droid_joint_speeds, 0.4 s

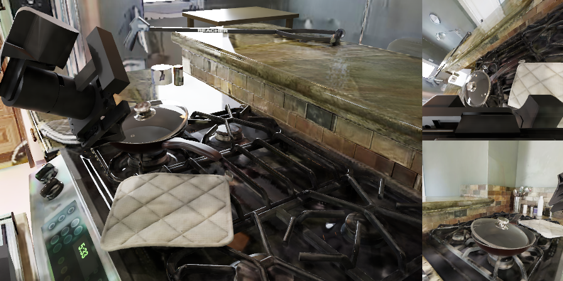R joints -7 49 40 -22 -22 27, 277 49 185, 84 28 -47, -4 -82 -57, 47. Camera 136 -523 445, 45 77 -45, 86 -50 0

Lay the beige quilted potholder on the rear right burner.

[-1.09, -0.21, -0.30, -0.16, -0.86, 0.01, 0.37]
